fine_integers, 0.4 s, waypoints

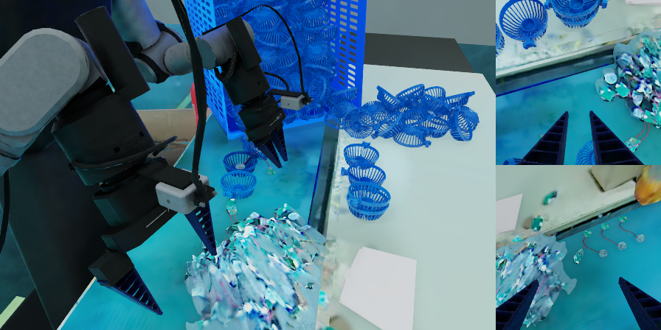R 366 -297 198, 52 -13 -85, -35 -94 -7, 103. L 417 149 98, 52 -15 -84, -26 -97 1, 30. Camera 523 -622 599, -19 81 -55, 97 23 0
36650,-29708,19845,29349,-5551,8601,10340,41682,14947,9781,29146,-3809,8486,2976

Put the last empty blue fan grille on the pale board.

36661,-29711,19845,29348,-5550,8606,10340,32990,21793,11765,30025,-1226,8513,3048
